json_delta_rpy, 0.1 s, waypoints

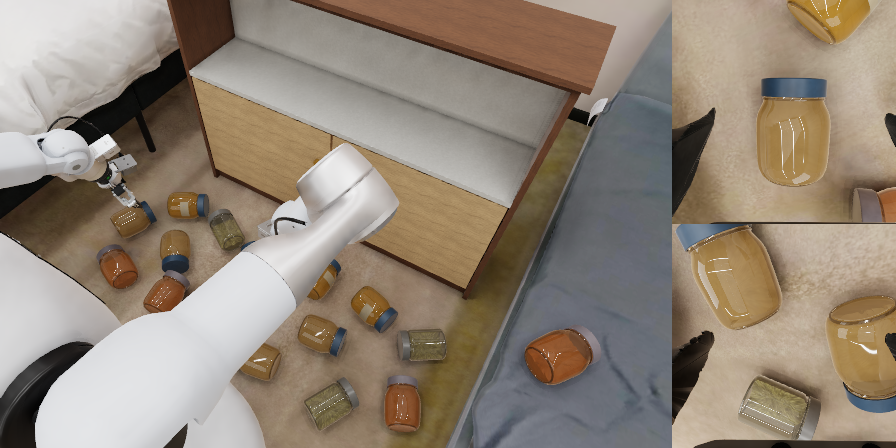R 377 -80 153, -26 -2 -96, 95 -19 -26, 101. L 459 509 157, 35 6 -93, -32 -93 -18, 101. Camera 6 -415 1171, 53 29 -80, 51 -86 3

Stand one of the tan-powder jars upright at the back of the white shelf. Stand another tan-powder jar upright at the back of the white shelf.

{"right": {"position": {"x": -27.4, "y": 19.5, "z": -11.6}, "rotation": {"roll": 2.6, "pitch": 4.6, "yaw": 13.1}}, "left": {"position": {"x": -3.7, "y": 7.0, "z": -8.9}, "rotation": {"roll": 0.4, "pitch": 0.5, "yaw": -0.1}}}
